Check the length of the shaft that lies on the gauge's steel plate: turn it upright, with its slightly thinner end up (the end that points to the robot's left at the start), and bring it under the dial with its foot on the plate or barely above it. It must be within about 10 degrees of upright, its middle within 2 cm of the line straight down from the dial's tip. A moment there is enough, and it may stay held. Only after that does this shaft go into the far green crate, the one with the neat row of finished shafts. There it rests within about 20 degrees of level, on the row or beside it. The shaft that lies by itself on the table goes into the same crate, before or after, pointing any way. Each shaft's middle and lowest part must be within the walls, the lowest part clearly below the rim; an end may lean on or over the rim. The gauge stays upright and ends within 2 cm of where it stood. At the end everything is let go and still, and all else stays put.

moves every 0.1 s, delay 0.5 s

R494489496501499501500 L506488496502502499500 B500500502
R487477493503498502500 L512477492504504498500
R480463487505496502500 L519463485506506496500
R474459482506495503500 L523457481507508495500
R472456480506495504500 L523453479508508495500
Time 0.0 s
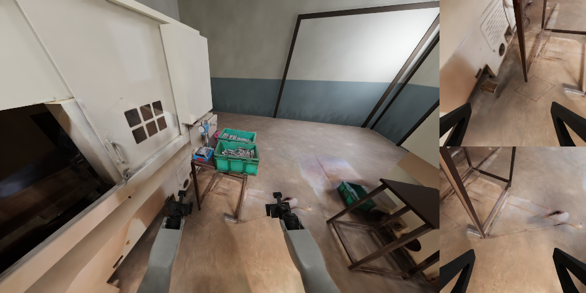C533 R588692363507561579599488501089e581661212 L442687365489558581598518500090e451661212 E500533

R474455480506496504500 L522453479509508495500
R473453481506496504500 L524452480509508495500
R471452481506495504500 L525452479508508496500
R471453481506495504500 L525451480508508495500
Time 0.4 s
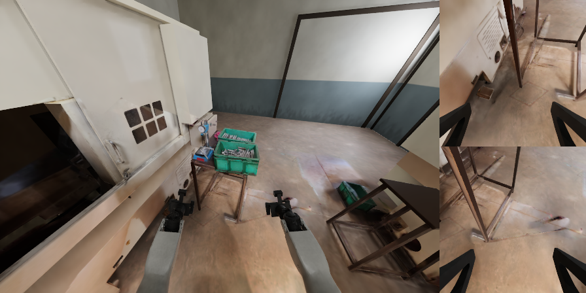C533 R583681361503557582599489503089e581661209 L448676362496552585599514496090e451661208 E500533

R473453481507495504500 L525452480508509495500
R473453481507495504500 L525453480509508495500
R472453481506495504500 L524452479509508496500
R473452482506496504500 L524454480508508495500
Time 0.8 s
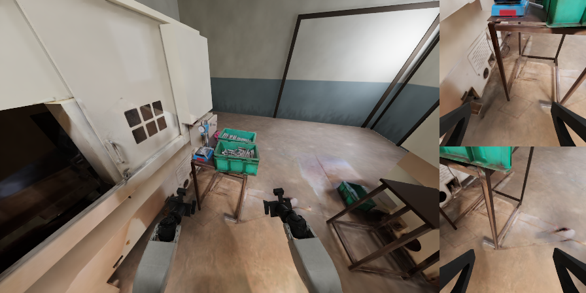C533 R572660352495549587599493510089e580661201 L458654353510540591599507486090e449660198 E500533

R473451482506495504500 L524455481508508495500
R477457484506496503500 L517468487505506497500
R481464487505497503500 L512480491503504498500
R483468488504497503500 L509487494502503499500
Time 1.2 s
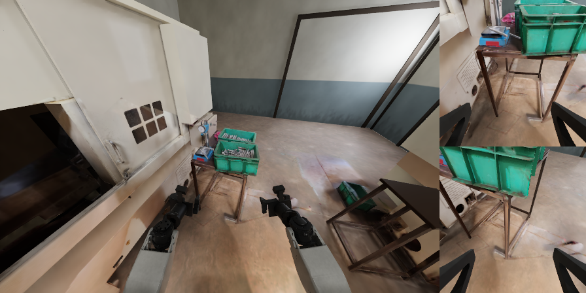C533 R562641345487540591599496516089e578661197 L467634345522526594597503476090e449659193 E500533

R489480493502498502500 L507492496e493499500
R490481494503498502500 L505497498e492499500
R489479493503498502500 L503500499
R488477493503498502500 L502500500
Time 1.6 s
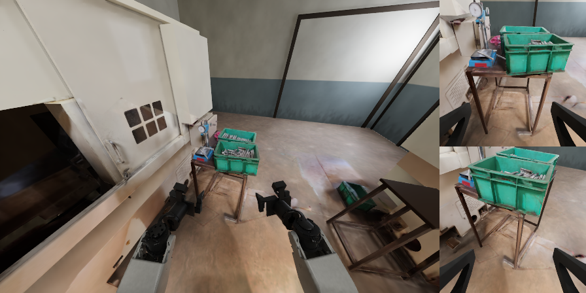C533 R553626339481533592598498521089e577660196 L473620339530517594595500470090e448659191 E500533

R490479495503499502500e501501506 L502501500
R493484496e502500505 L502501500
R494487496502498501500
R496489497
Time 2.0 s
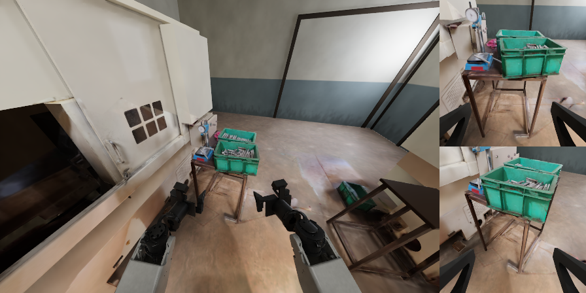C533 R548617335477529593597500524089e575661196 L475618338532516593595500468090e447659191 E500533

R495491498
R495491498
R496490498502499501500
R496490498 Le493499500
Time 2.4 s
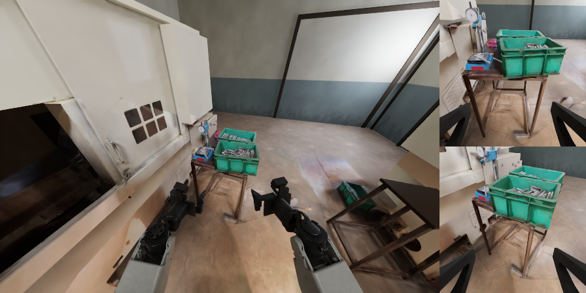C533 R545611333475527593597501525089e575661197 L475618338532516593595500467090e447659191 E500533

R497492499 Le492499500
R498495500
R499497500
R499497500
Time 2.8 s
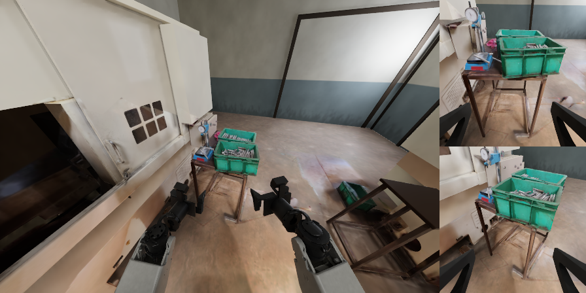C533 R544609332474526593596501527089e575661198 L475618338532516593594500467090e446659191 E500533

R499497500
R499497500
R499498500
hold
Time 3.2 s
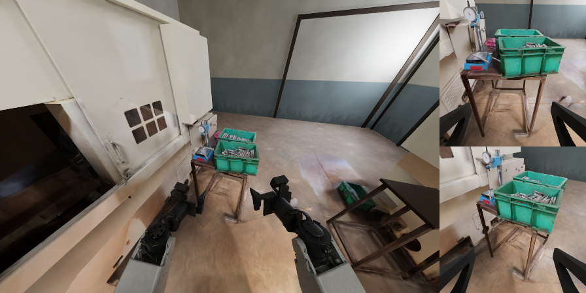C533 R543607332473525593596501527089e575661198 L475618338533516593594500467090e445658191 E500533

hold
B504502500
B508505500
B512508500
B515510500
B516511500
B517511500
B517511500
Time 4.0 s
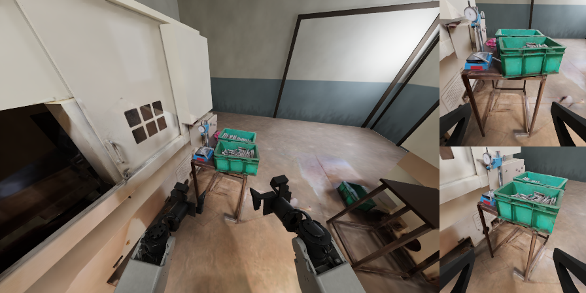C533 R542607332473524593596501527089e574661199 L475618338533516593594500467090e444658192 E500533

B517511500
B517511500
B516511500
B516511500
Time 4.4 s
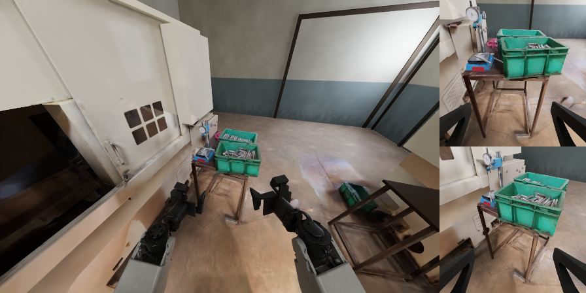C533 R540604334472524593596501528089e573658201 L473615339532516593595500468090e443656193 E500533

B516511500
B516511500
B517511500
B517511500
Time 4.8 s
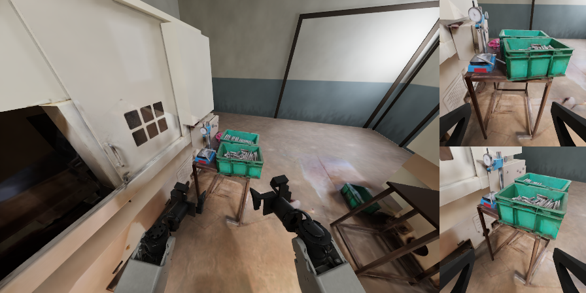C533 R540603333473524593596501528089e573657200 L473614339532516593595500467090e443654192 E500533

B517511500
B516511500
B516511500
B516511500
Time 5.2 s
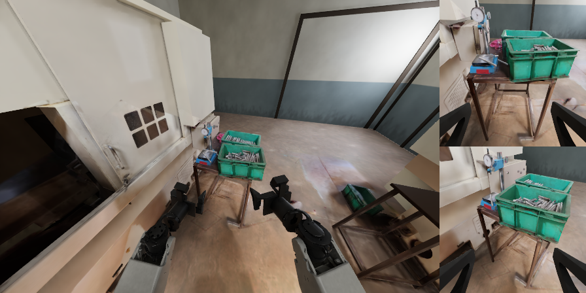C533 R542604333474524594596501526089e572658199 L474615340534516593594500466090e442655194 E500533

B516511500
B517511500
B517512500
B517512500
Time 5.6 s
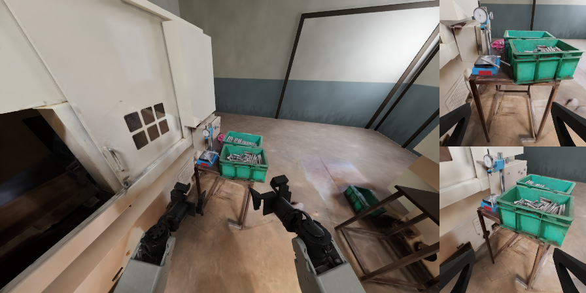C533 R541604333474524594597501526089e571658200 L474615341534516593594500466090e441656195 E500533

B516512500
B516511500
B516511500
B516511500
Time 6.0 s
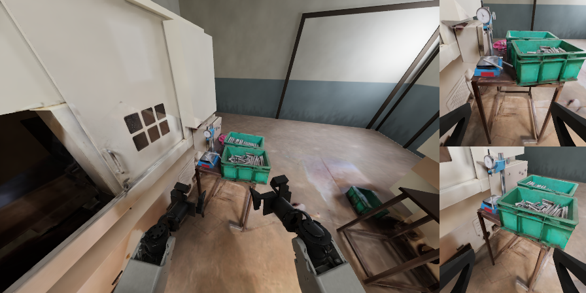C534 R540603333473524593596501528089e573658201 L473614340532516593595500467090e443655193 E500533

B517511500
B517511500
B517511500
B516511500
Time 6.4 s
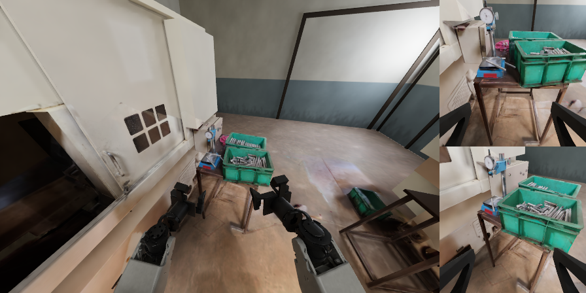C534 R537606332474524593596501527089e569660198 L470617338533516593594500467090e438658192 E500533

B516511500
B516511500
B516511500
B517511500
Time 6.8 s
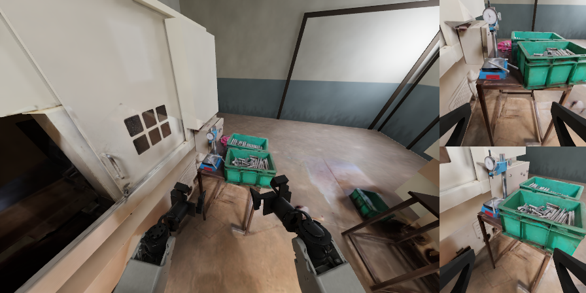C533 R540602334473524593596501527089e572656201 L472613340533516593594500467090e442653194 E500533

B517511500
B517511500
B516511500
B516511500
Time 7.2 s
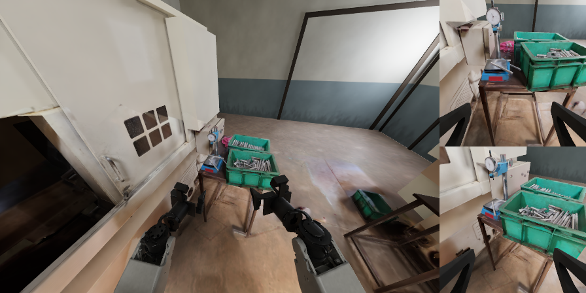C533 R541603333473524593596501528090e574657200 L474614340532516593594500467090e444655193 E500533

B516511500
B516511500
B517511500
B517511500
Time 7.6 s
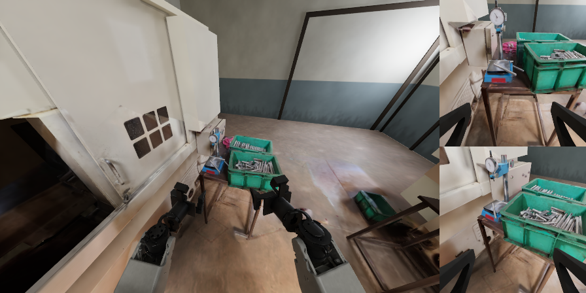C533 R543606335472524593596501528090e577660202 L476617341532516593595500468090e447657194 E500533

B517511500
B516511500
B516511500
B516511500
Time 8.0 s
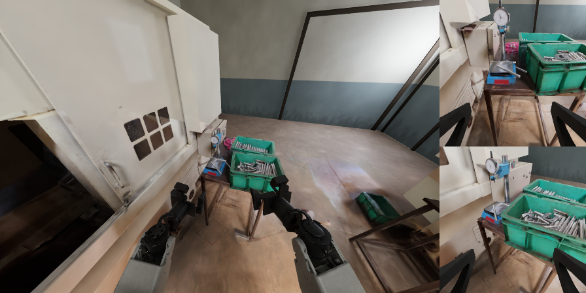C533 R541602333473524593596501528090e573656200 L473613340532516593594500467090e443653193 E500533

B516511500
B517511500
B517511500
B517511500
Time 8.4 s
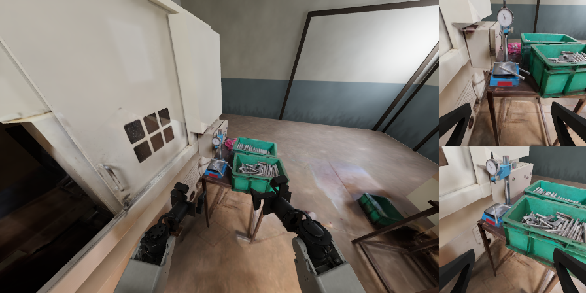C534 R540605332473524593596501528090e573659199 L473616338532516593595500467090e443656191 E500533

B516512500
B516512500
B516512500
B516511500
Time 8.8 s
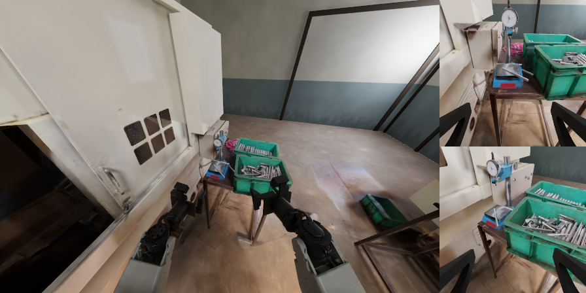C533 R543604333474524594596501526090e573658199 L475615340534516593594500466090e443655193 E500533

B517511500
B517511500
B517511500
B517511500
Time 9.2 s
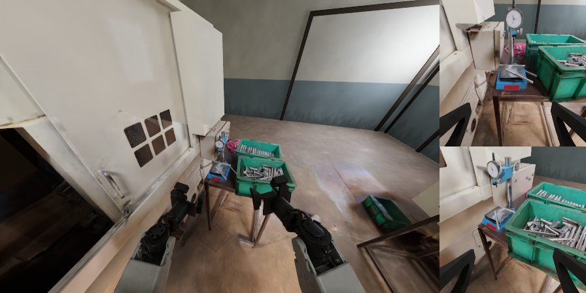C533 R543603331473524593596501528090e575657199 L475614337532516593595500467090e445655191 E500533

B516511500
B516511500
B516511500
B516511500
